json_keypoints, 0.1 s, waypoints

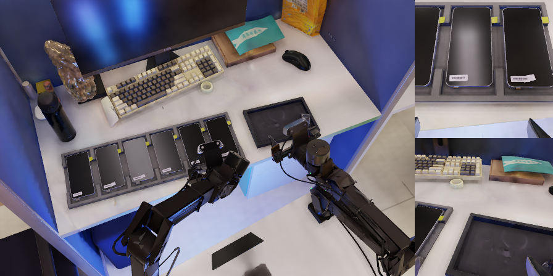R 243 -296 143, 97 -3 -26, -2 -100 5, 87. L 265 -47 107, 71 -16 -68, -21 -98 0, 86. Camera -226 225 1209, 45 -24 -86, -48 -88 -1
{"right": {"points": [127.0, -292.5, 173.7, 243.8, -242.5, 139.8, 242.0, -349.6, 145.7]}, "left": {"points": [179.1, -28.3, 188.7, 253.6, -98.8, 106.9, 276.0, 4.8, 106.6]}}

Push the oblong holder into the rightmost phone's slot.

{"right": {"points": [127.2, -294.1, 174.5, 243.4, -242.9, 140.2, 242.3, -350.5, 145.2]}, "left": {"points": [173.6, -22.2, 190.7, 248.9, -91.6, 108.7, 270.3, 12.0, 108.9]}}
